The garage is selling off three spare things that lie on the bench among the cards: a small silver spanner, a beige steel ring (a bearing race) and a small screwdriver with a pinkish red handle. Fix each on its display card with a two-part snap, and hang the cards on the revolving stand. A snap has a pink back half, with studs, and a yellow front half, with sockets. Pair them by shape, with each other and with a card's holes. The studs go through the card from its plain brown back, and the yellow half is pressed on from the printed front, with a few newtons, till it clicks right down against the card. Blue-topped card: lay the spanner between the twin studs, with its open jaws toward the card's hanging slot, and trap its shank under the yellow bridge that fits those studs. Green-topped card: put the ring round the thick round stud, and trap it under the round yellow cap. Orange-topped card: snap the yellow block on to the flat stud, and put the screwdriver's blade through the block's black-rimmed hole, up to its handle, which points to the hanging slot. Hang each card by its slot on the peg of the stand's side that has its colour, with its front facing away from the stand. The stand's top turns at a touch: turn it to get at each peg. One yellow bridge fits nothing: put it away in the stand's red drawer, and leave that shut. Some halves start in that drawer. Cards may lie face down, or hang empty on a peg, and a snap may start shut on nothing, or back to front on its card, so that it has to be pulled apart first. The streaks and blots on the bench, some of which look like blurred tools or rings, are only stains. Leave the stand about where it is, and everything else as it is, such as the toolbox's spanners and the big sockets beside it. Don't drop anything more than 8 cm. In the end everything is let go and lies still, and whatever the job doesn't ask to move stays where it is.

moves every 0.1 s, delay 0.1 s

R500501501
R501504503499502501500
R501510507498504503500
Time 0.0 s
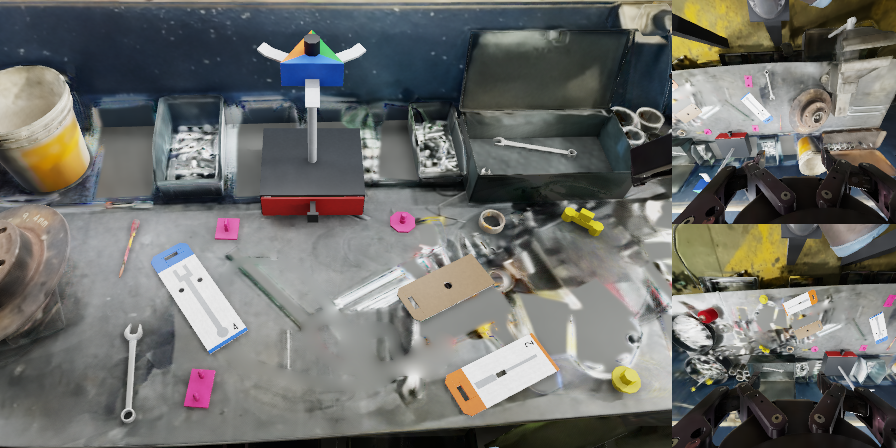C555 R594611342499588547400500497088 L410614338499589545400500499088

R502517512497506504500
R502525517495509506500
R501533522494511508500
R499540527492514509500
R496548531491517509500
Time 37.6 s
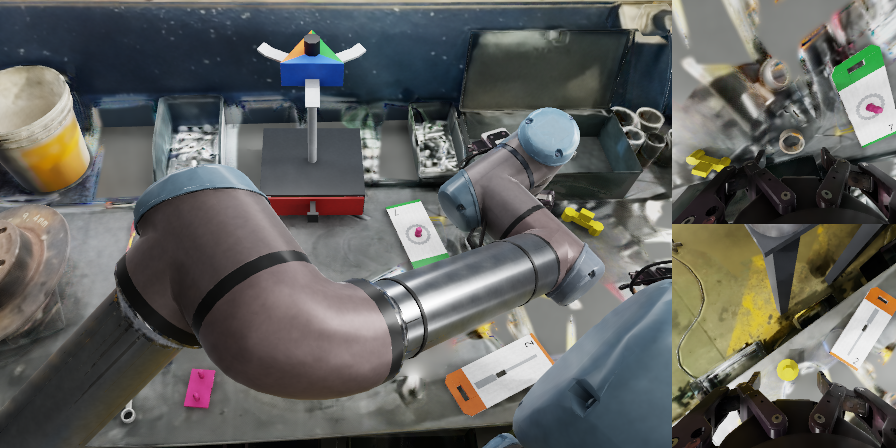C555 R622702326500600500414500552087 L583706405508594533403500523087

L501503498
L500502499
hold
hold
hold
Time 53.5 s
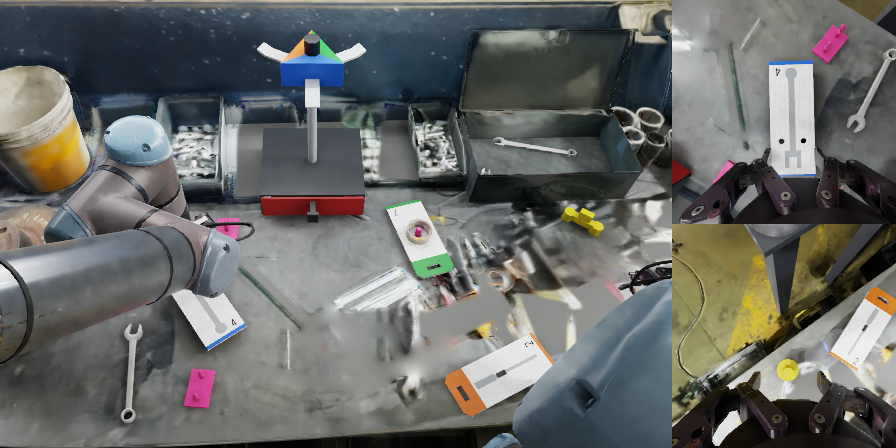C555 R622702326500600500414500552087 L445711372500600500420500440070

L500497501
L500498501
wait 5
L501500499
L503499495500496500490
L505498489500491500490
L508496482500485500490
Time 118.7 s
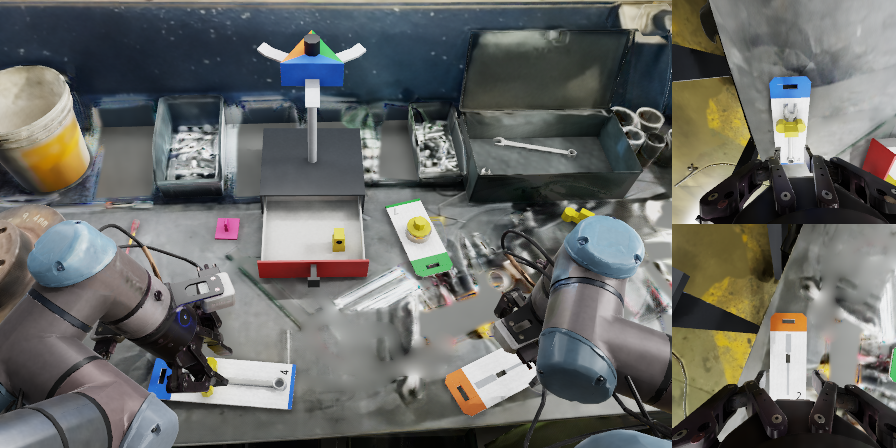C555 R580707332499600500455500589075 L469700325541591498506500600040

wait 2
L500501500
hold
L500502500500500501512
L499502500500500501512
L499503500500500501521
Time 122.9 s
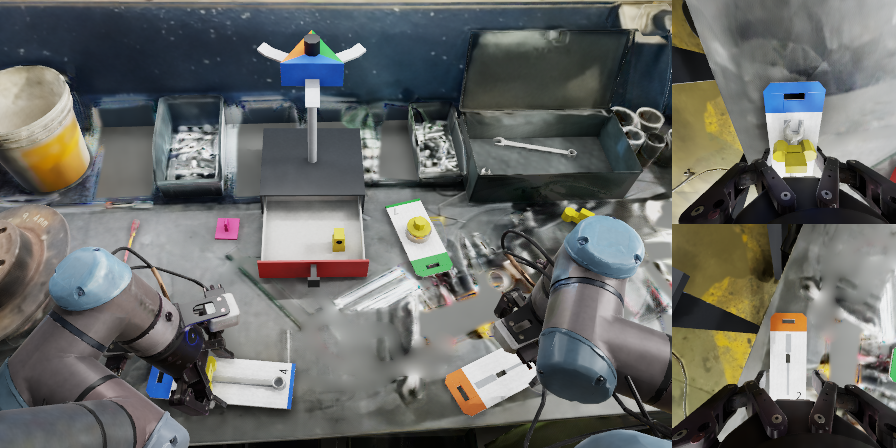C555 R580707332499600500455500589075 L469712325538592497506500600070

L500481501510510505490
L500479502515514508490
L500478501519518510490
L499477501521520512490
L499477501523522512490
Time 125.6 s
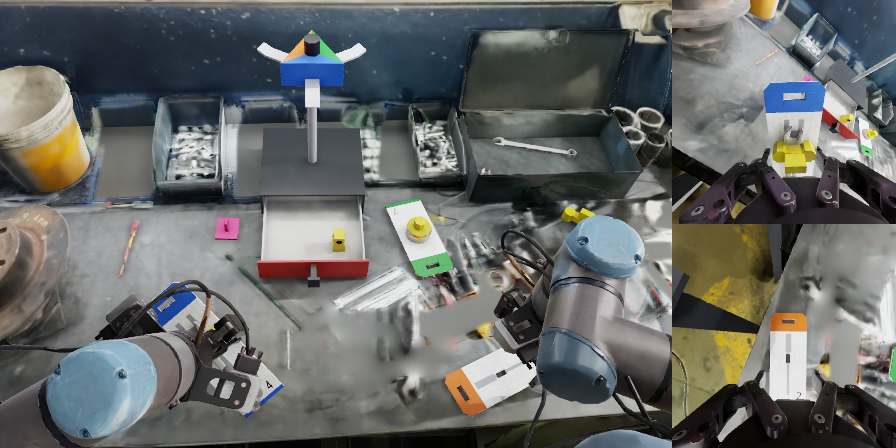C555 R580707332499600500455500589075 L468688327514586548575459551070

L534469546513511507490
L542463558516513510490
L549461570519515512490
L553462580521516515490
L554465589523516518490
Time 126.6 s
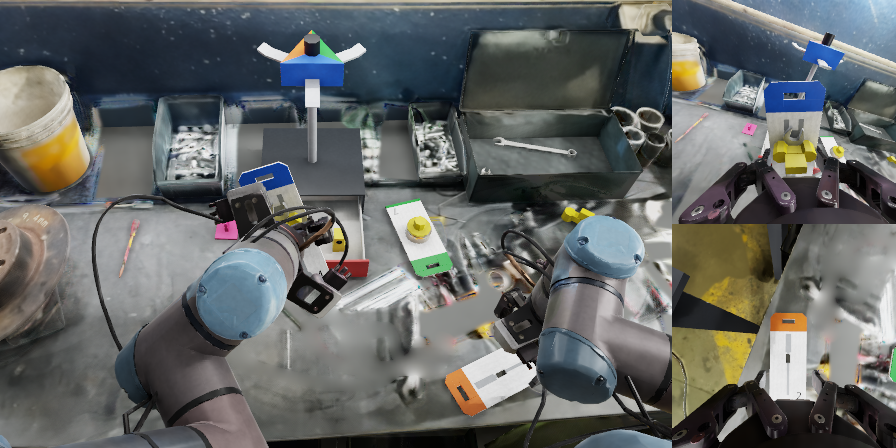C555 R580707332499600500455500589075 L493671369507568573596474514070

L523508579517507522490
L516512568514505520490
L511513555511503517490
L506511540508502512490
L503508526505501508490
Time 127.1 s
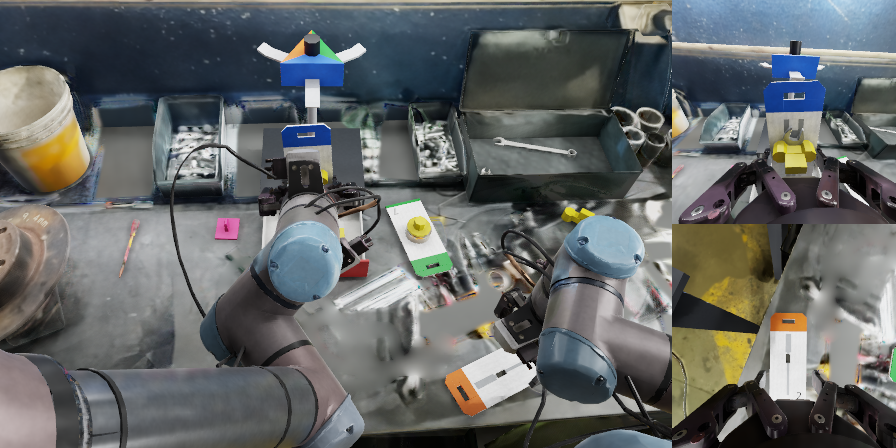C555 R580707332499600500455500589075 L499673392499556583600495505070

L501505516503501504490
L501503509
L500501505
L500501503
hold
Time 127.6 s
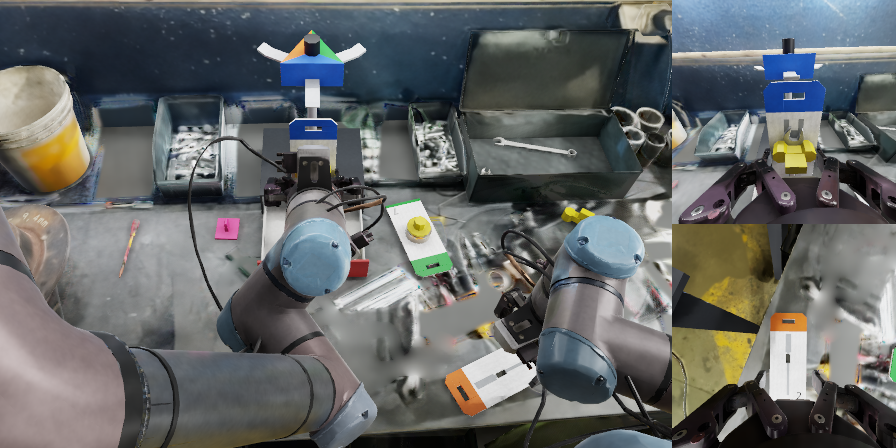C555 R580707332499600500455500589075 L499674396497553585600500504070

hold
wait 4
L500498501
L500495502
L500490506
L499486509
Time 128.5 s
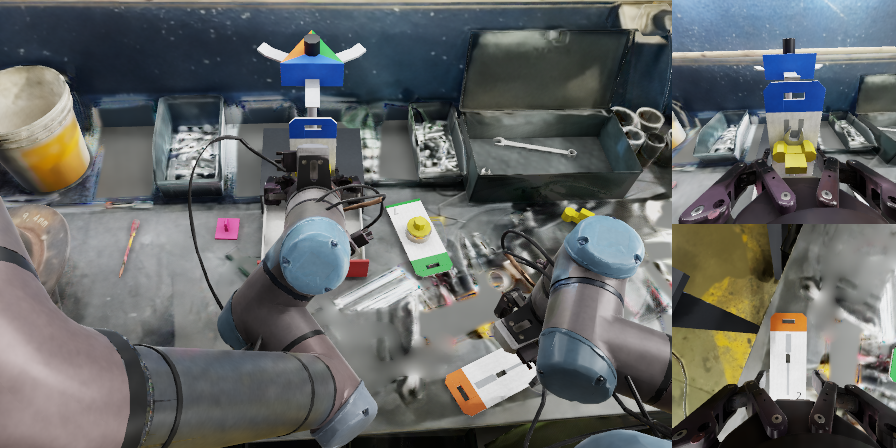C555 R580707332499600500455500589075 L499674397497553585600500504070

L499487508
L499487508
L500488507
L500491505
L500493503
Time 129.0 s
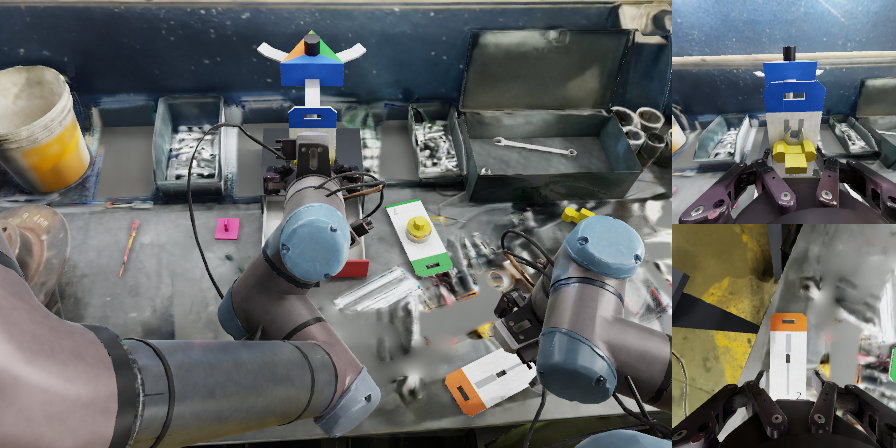C555 R580707332499600500455500589075 L499671400497553585600500504070

L500496503
L500498502
L500499504
L499500506
L499502507
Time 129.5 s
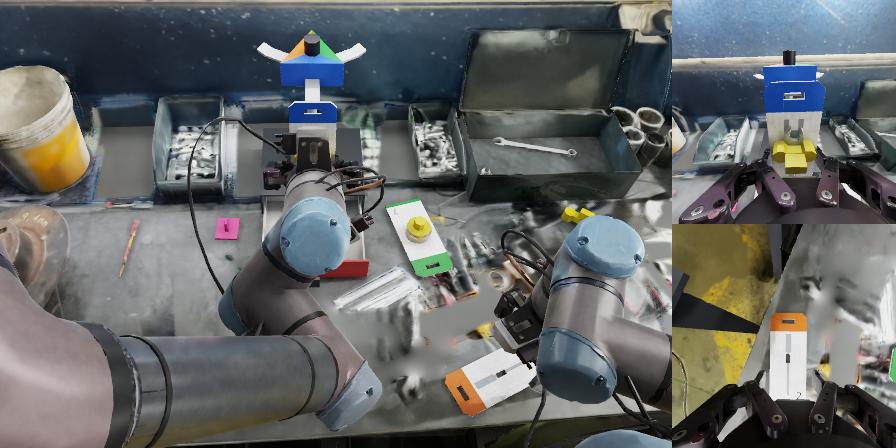C555 R580707332499600500455500589075 L499670401497553585600500504070

L499503508
L500503509
L500503509
L500503510
L500503510501500500490
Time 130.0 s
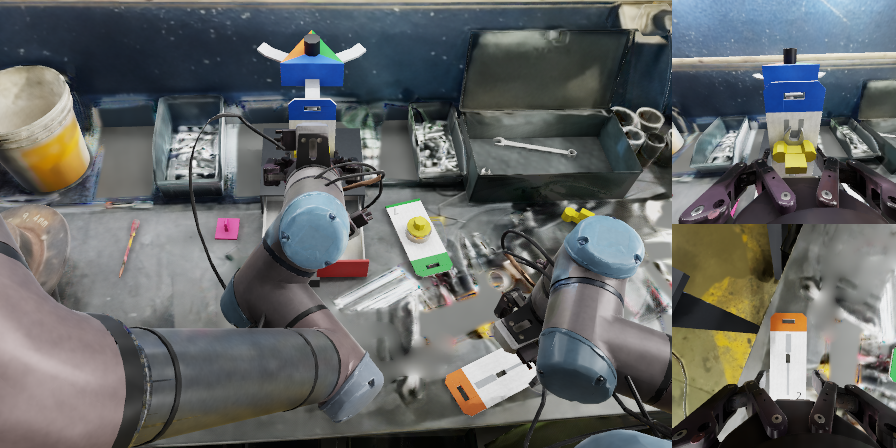C555 R580707332499600500455500589075 L499671403497553585600500504070

L500504512502500500490
L500504513503500500490
L500503510503500500490
L500502511504500500490
L499502510504499500490
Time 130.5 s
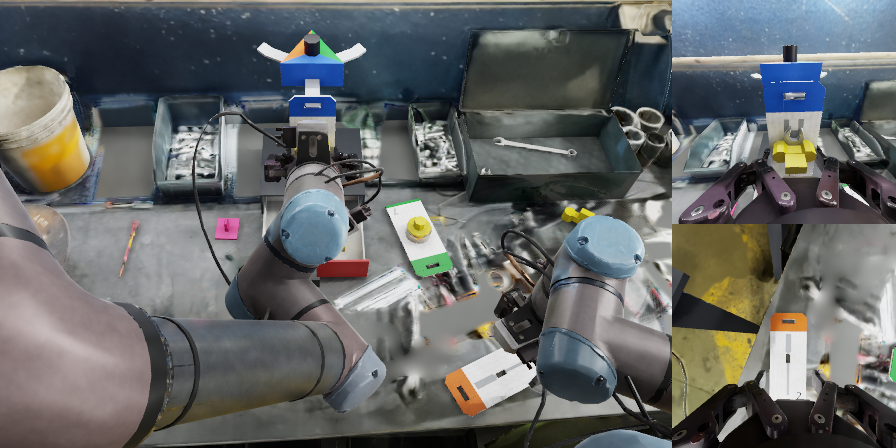C555 R580707332499600500455500589075 L499672406497551586600500504070

L499501510504499500490
L499501510504499500490
L499501510504500500490
L500500510504500501490
L500500509504500501490
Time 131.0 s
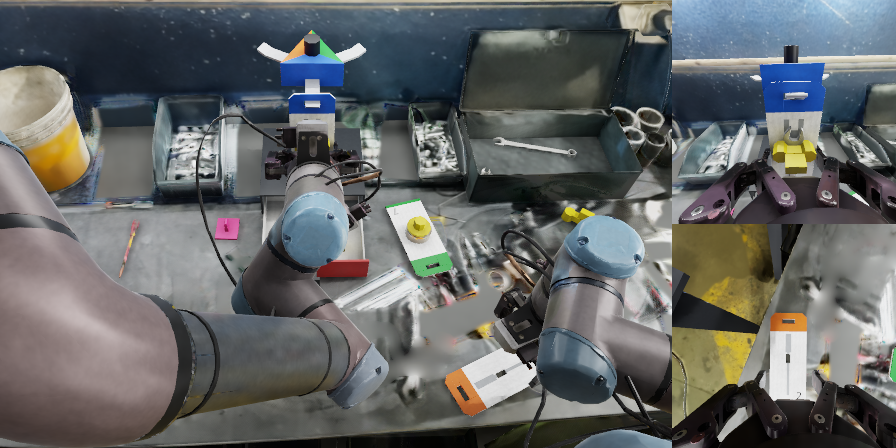C555 R580707332499600500455500589075 L499672409497548588600500504070

L500500508504500501490
L500500507503500500490
L499500506
L499500506503500500490
L499500505
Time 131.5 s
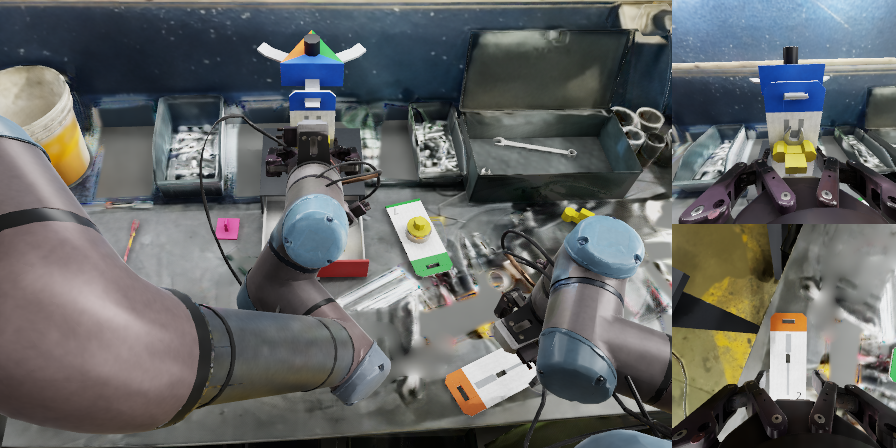C555 R580707332499600500455500589075 L499672412497544590600500504070

L500500505
L500500504
L500500504502500500490
L500500504
L499500504
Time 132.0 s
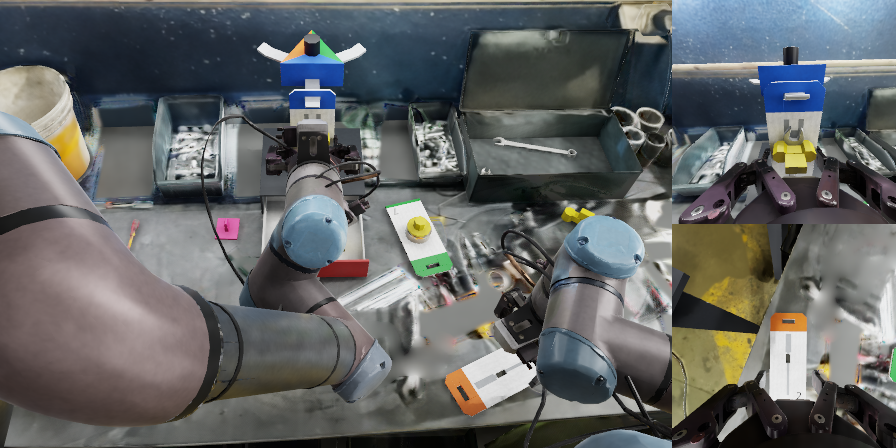C555 R580707332499600500455500589075 L499672413497543590600500504070

L499500504502500500490
L499500504
L499500504502500501490
L499499504502500501490
L500499504
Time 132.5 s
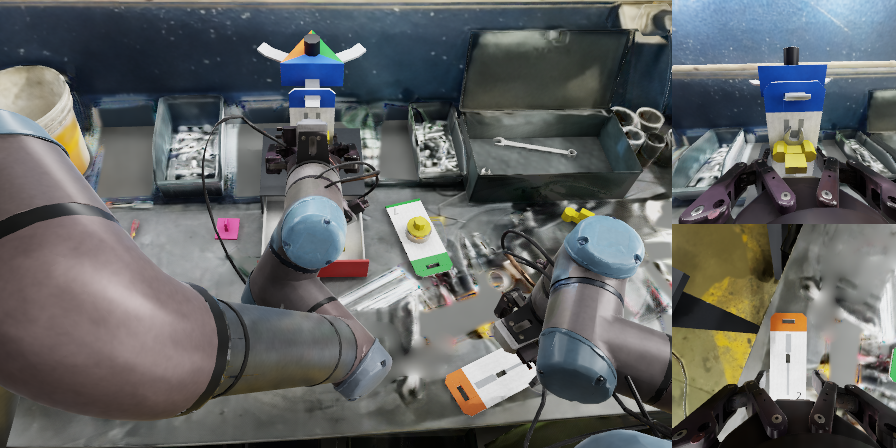C555 R580707332499600500455500589075 L499672414497541591600500504070

L500499503
hold
hold
hold
hold
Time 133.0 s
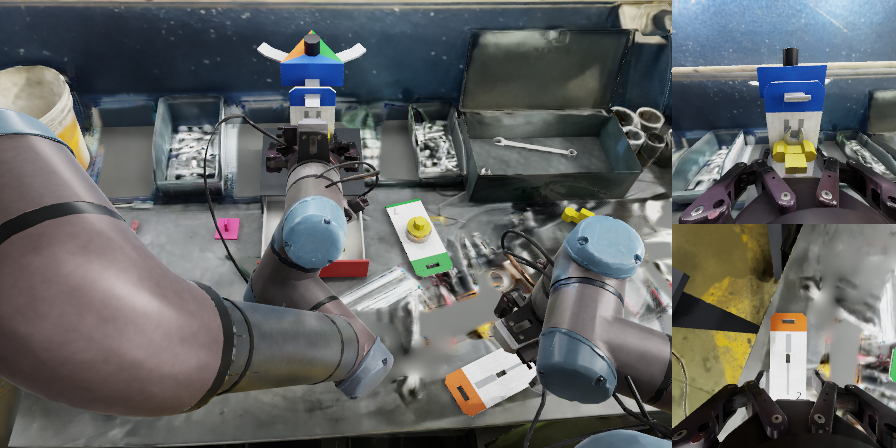C555 R580707332499600500455500589075 L499672415497540592600500504070

hold
L499500500501500500518
L500500500501500500518
L500500500501500500518
L500501499500500500518
L500500497500500500508
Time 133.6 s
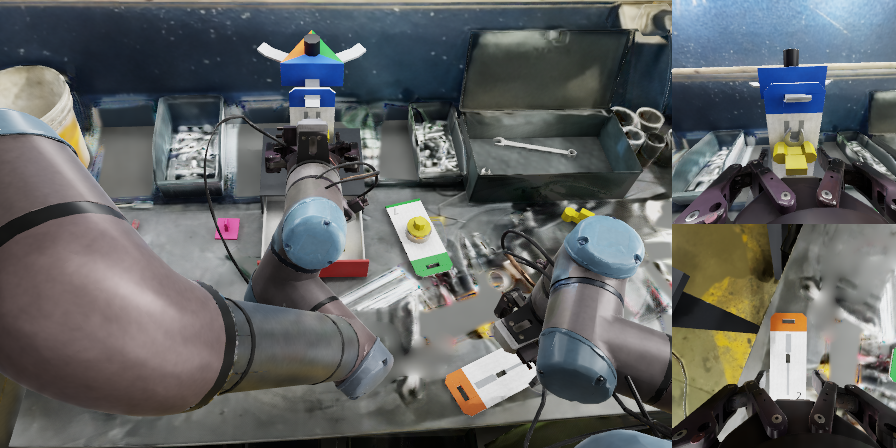C555 R580707332499600500455500589075 L498672415496539592600500504083

L500499495
L501497490
L501494486
L501491483
L501491481
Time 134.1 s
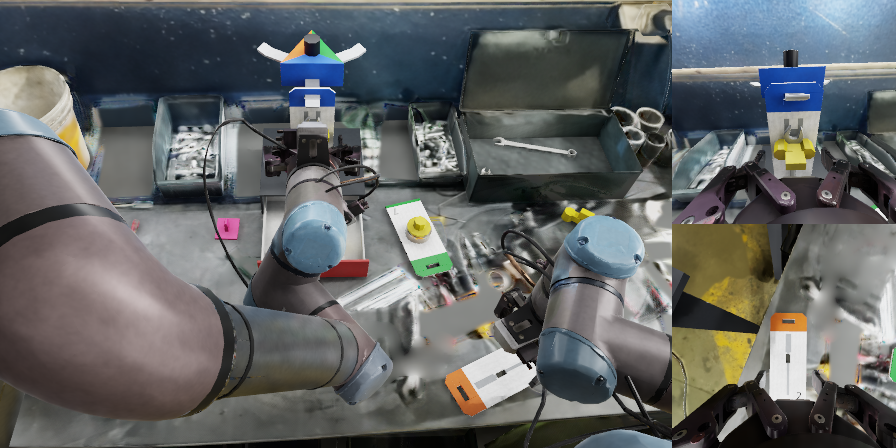C555 R580707332499600500455500589075 L498672414496539592600500504087

L500489481
L500487481
L500485482499499498500
L500483483498498496500
L500482484497496492500
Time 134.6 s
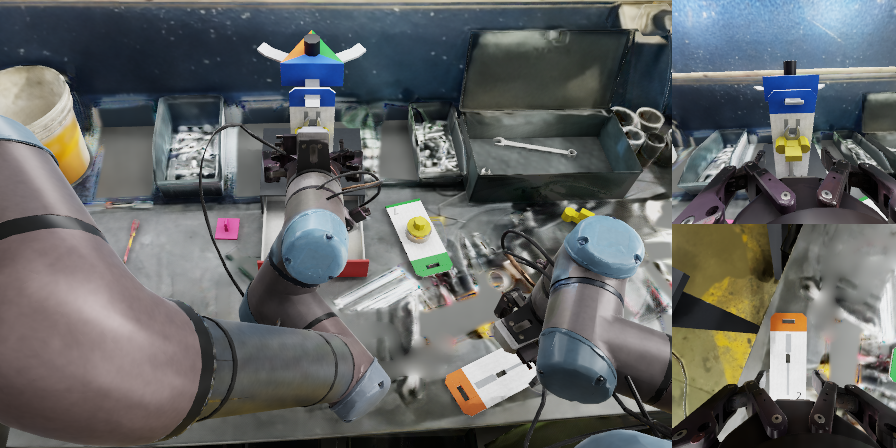C555 R580707332499600500455500589075 L499668408496539592600500504087

L500481485496494488500
L500481485494492483500
L500480485493490479500
L500481485492489477500
L500481485492488476500
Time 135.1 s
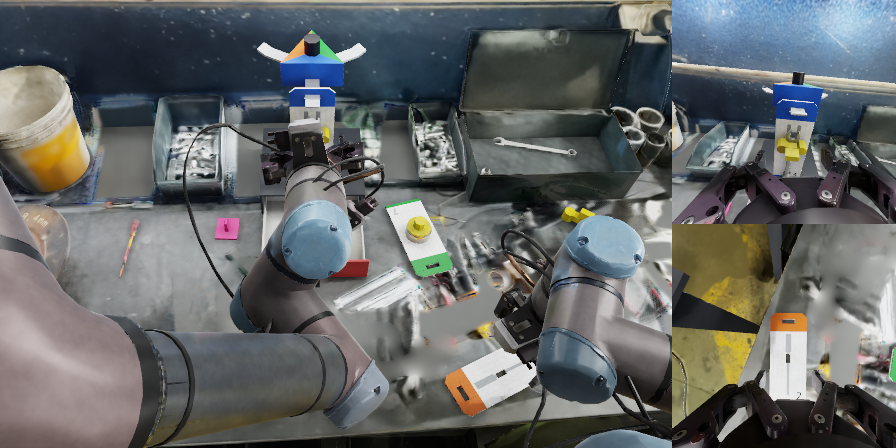C555 R580707332499600500455500589075 L499663404496544590599487511087

L500481485492488475500
L500481485492487475500
L500481485491487474500
L500481485491487474500
L501480486491488474500
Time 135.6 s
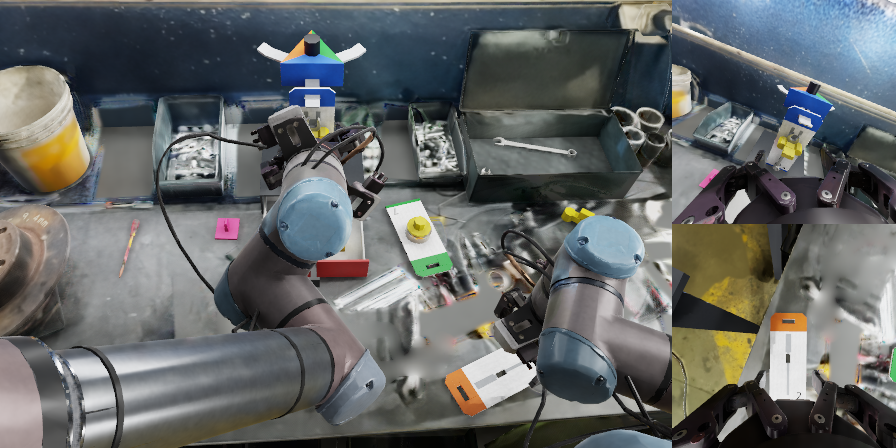C555 R580707332499600500455500589075 L499658399497551586590463525087

L501480486491488474500
L500482488493489478500
L500485489494491481500
L499489492496493487500
L499493495497496492500
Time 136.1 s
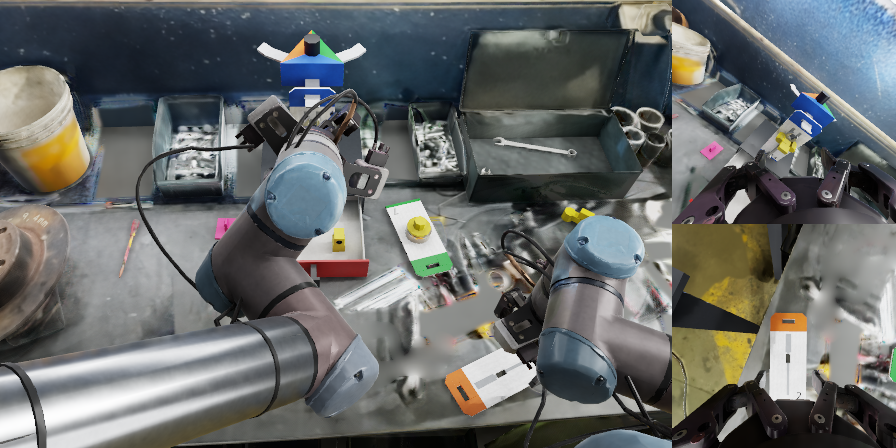C555 R580707332499600500455500589075 L500653396501558582575445538087

L499495497498498495500
L500497499499499497500
L500498499
hold
hold
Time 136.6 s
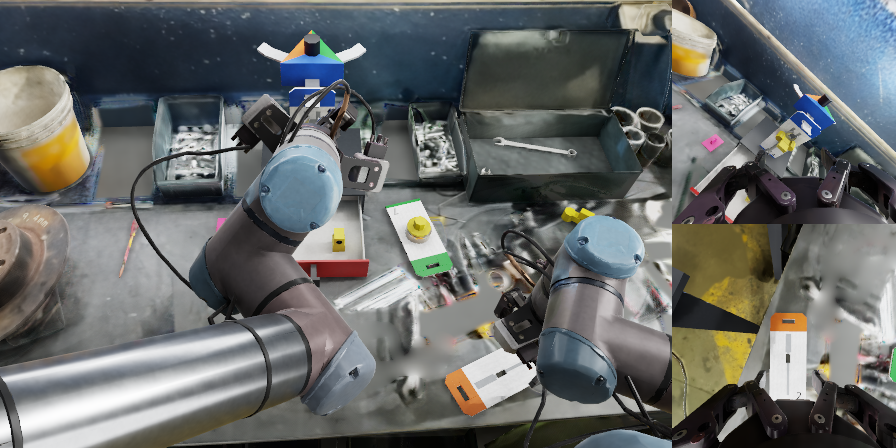C555 R580707332499600500455500589075 L499651395502559581570442541087

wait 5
L501500501
L503500503499498498500
L506499506498497496500
L510499510496494492500
L514499514494492489500
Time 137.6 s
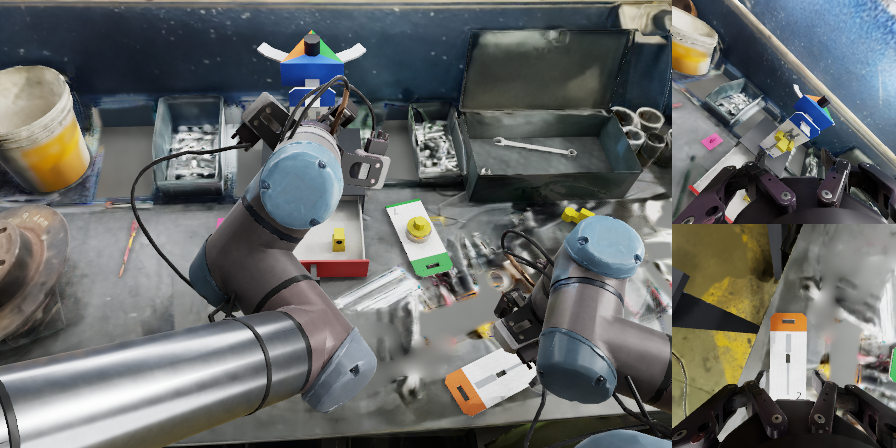C555 R580707332499600500455500589075 L500651395502559580569441542087

L518498518493489485500
L521497521491486482500
L524496524490483479500
L526495527488480476500
L527494529487478474500
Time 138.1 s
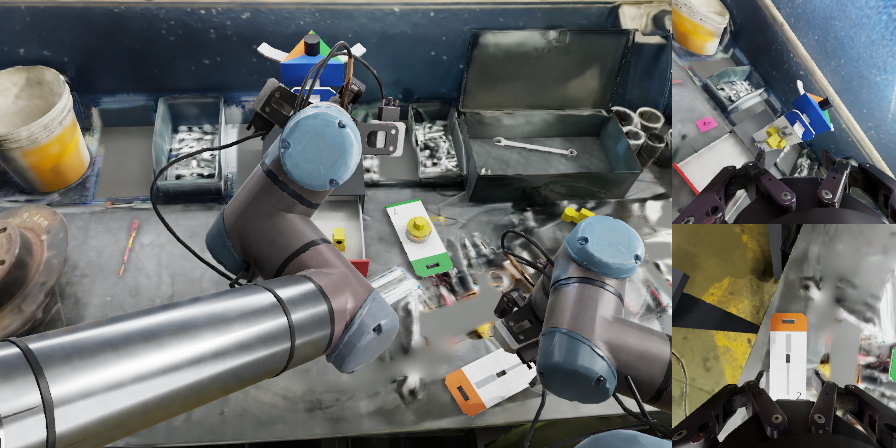C555 R580707332499600500455500589075 L505650401503565576553434554087

L527493531486475472500
L526492532485473471500
L524491533484470470500
L523490533483468470500
L520489533483466470500
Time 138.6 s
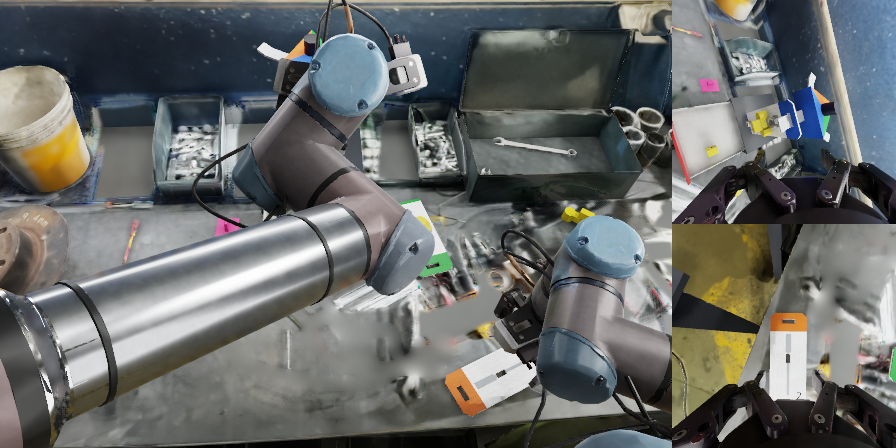C555 R580707332499600500455500589075 L513647410504573568516433572087

L518489532482465470500
L515488530482464471500
L513488528481463472500
L510487526481462473500
L508487524481461474500
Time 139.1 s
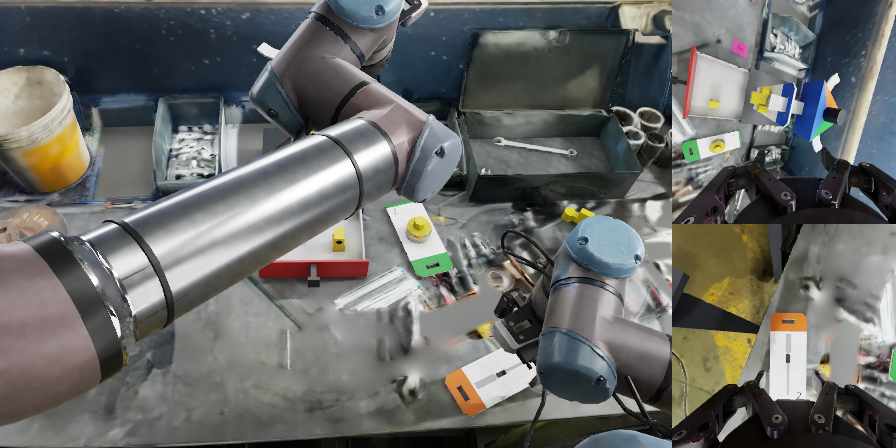C555 R580707332499600500455500589075 L518643420507583556469448580087

L505487522482462476500
L503487520482462478500
L501487517483464480500
L499488515484466481500
L498489512485468483500
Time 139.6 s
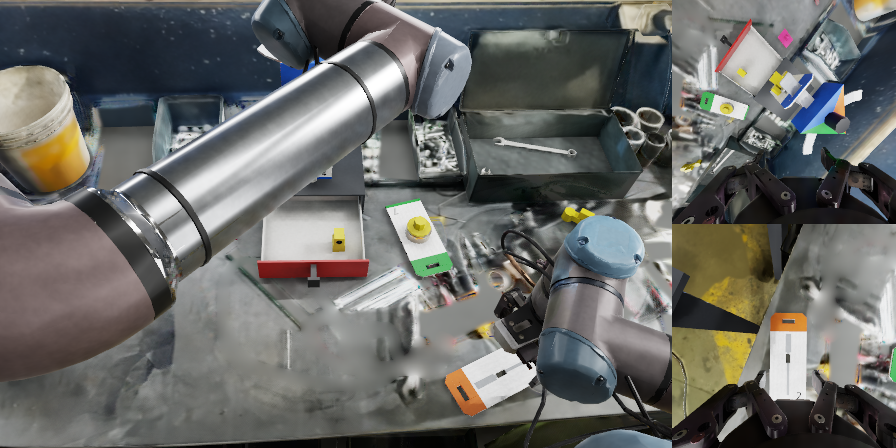C555 R580707332499600500455500589075 L519639426509590543429475566087

L497490510486471485500
L497492508488474488500
L497493506490478490500
L497495505492482493500
L498497503494487495500
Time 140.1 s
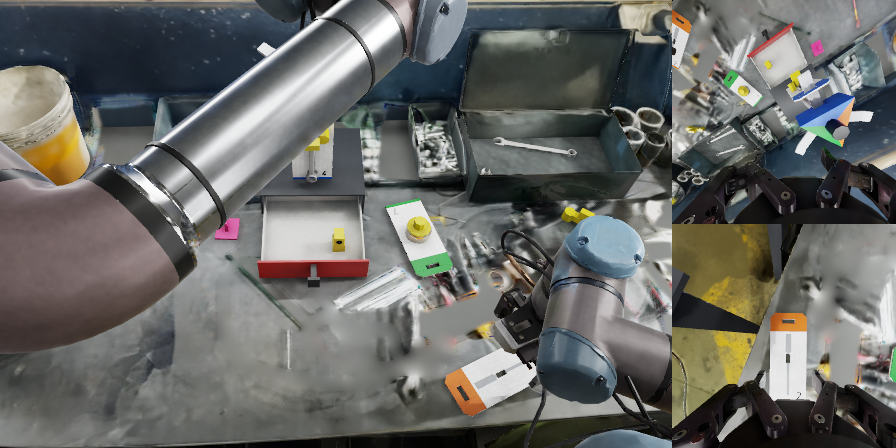C555 R580707332499600500455500589075 L518635429512593535411495545087

L499499502496492497500
L499500501497495498500
L500501501498498499500
hold
hold
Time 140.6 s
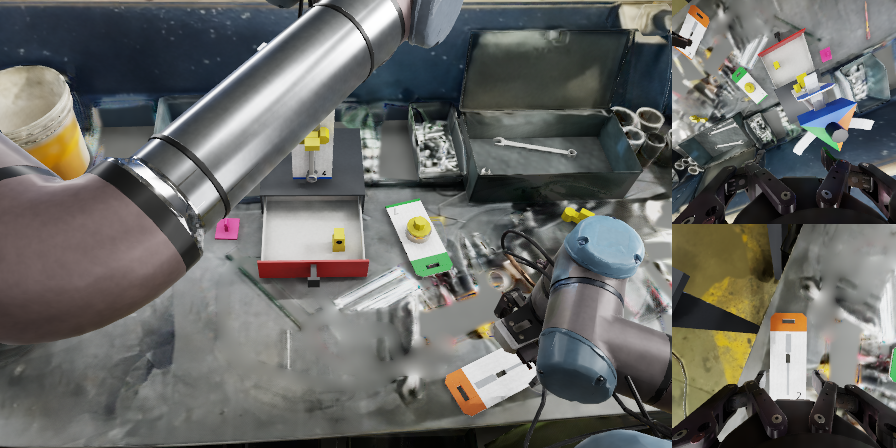C555 R580707332499600500455500589075 L518634430512594532407500537087

hold
hold
hold
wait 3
L499500499501500500490
L499501499501500500490
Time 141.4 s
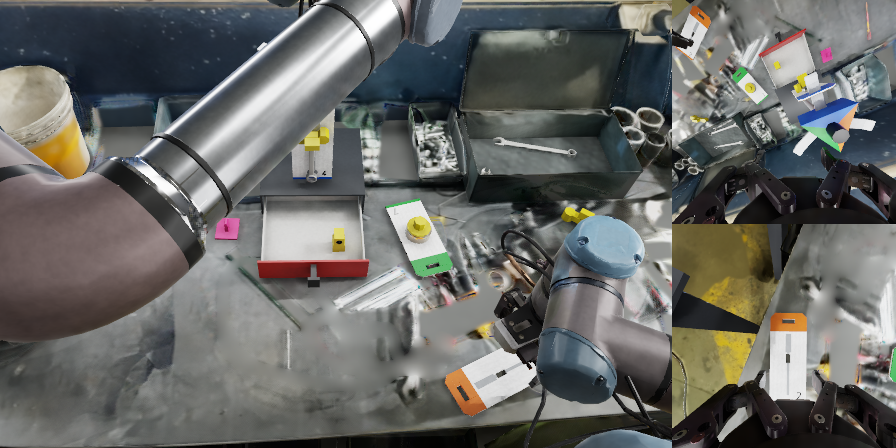C555 R580707332499600500455500589075 L518635430512594531407500536087

L497504498501500500465
L496503497501500500465
L495505497500500500460
L495506496500500500460
L494507496500500500460
